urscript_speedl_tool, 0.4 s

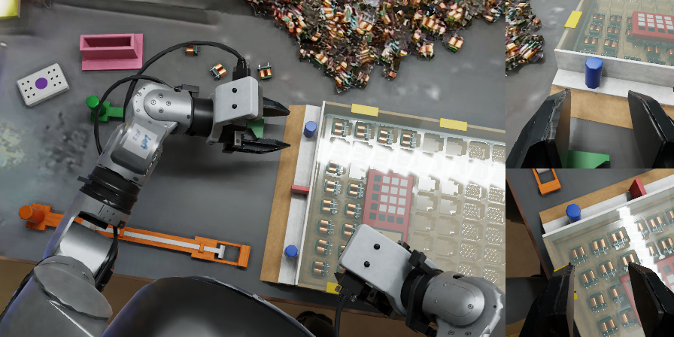R 117 633 38, -49 81 33, 52 -3 85, 40. L 39 676 215, 92 40 0, 1 -3 -100, 41. Camera 724, 0 97 23, 100 0 0

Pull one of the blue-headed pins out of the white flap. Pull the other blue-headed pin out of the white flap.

speedl(in_tool([0.031, -0.012, 0.024, 0.15, -0.05, -0.17]), a=5) # right
rq_move(126) # right
speedl(in_tool([0.000, 0.000, 0.000, 0.00, 0.00, 0.00]), a=5) # left
rq_move(127) # left
